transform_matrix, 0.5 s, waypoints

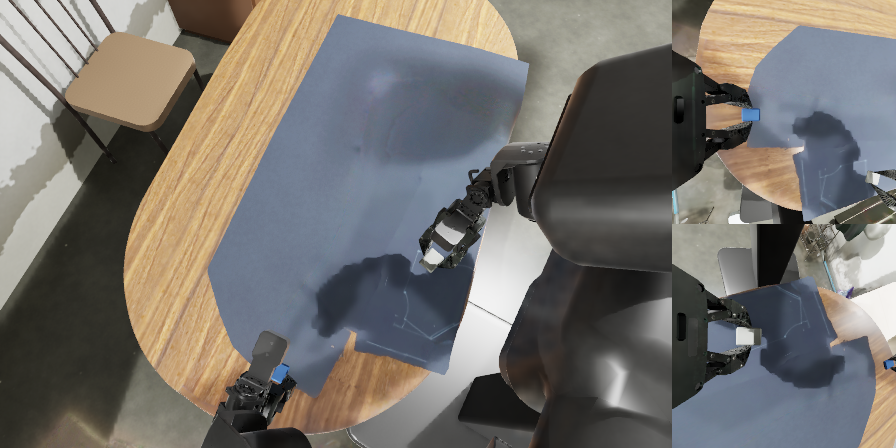R 151 -158 46, 8 33 -94, 98 -21 0, 37. L 315 236 63, 4 -33 -94, -99 -11 -1, 27. Camera 187 222 986, 20 -33 -92, -86 -51 0
right matrix: 0.200 0.977 0.076 0.151 0.919 -0.214 0.331 -0.158 0.340 0.003 -0.940 0.046; gripper: 0.037
left matrix: 0.106 -0.993 0.045 0.315 -0.936 -0.115 -0.332 0.236 0.335 -0.007 -0.942 0.063; gripper: 0.027

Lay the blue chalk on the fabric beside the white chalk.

right matrix: 0.200 0.977 0.075 0.131 0.916 -0.214 0.338 -0.135 0.347 0.001 -0.938 0.017; gripper: 0.027
left matrix: -0.009 -1.000 -0.003 0.265 -0.938 0.009 -0.346 0.162 0.346 0.000 -0.938 0.064; gripper: 0.014
